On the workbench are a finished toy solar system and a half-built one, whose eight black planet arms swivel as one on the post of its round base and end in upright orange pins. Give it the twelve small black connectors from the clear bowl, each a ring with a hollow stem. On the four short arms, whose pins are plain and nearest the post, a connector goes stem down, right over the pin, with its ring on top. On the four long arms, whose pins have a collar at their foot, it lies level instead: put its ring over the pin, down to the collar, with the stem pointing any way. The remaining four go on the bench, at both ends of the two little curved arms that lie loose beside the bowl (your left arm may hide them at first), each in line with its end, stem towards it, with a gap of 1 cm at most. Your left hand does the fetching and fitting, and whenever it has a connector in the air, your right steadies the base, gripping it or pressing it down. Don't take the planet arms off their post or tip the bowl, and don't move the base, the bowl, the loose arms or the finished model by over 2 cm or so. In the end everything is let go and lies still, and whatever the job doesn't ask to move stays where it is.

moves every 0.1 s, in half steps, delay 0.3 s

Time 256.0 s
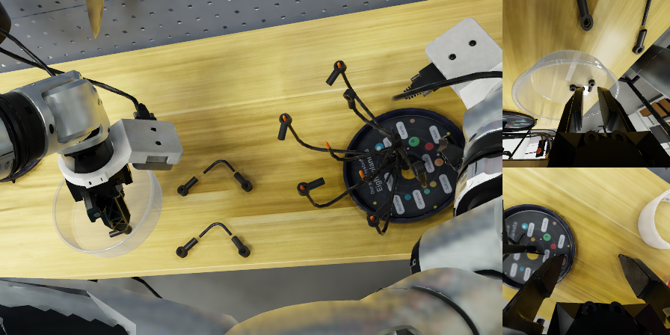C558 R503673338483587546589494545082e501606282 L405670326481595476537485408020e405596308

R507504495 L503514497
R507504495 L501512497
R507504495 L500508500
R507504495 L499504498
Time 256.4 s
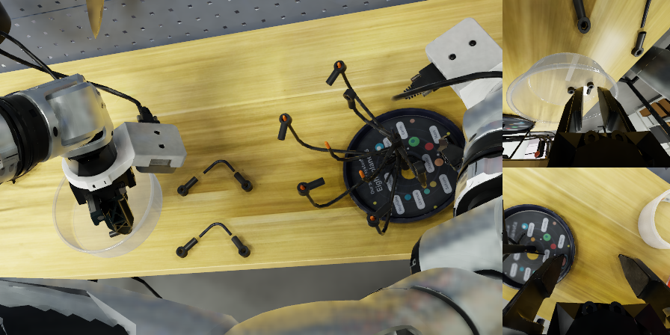C558 R503673338483587546589494545082e501606282 L406672325481595476537484409020e406597307

R507504495 L500502496
R507504495 L500502496499500498492
R507504495 L499502496499500498492
R509504495 L499502498500500500489
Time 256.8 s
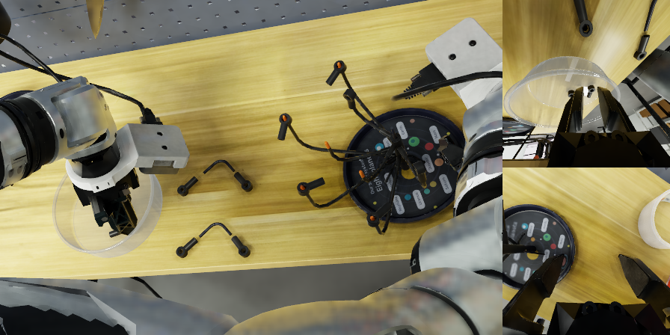C558 R503673338483587546589494545082e501606282 L406673325482595476537484409020e407598307

R507504495 L502502499500500500493
R507504495
R507504495
R507504495
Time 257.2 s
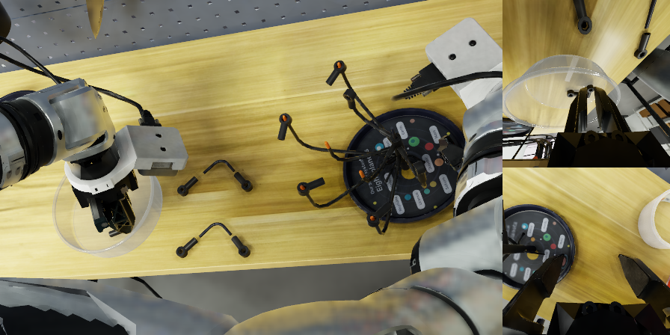C558 R503673338483587546589494545082e501606282 L406673325482595476537484409010e406598307

R507504495 L502498499499500498504
R507504495 L502494499
R509504495 L502480499499500498490
R507504495 L498466501
R507504495 L503456501500498500504
R507504495 L502452499
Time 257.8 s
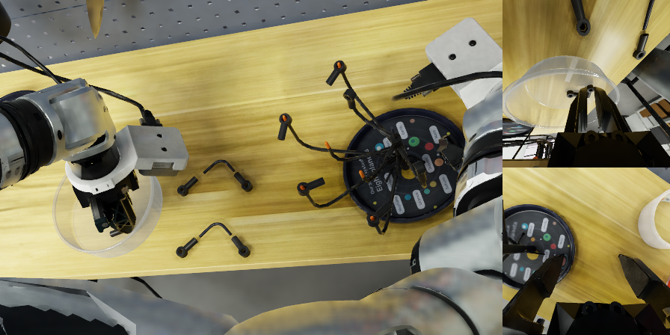C558 R503673338483587546589494545082e501606282 L406672325482595476537483409010e405597307

R507504495 L506460498
R509504495 L506470498
R507504495 L506484500
R507504495 L503492501
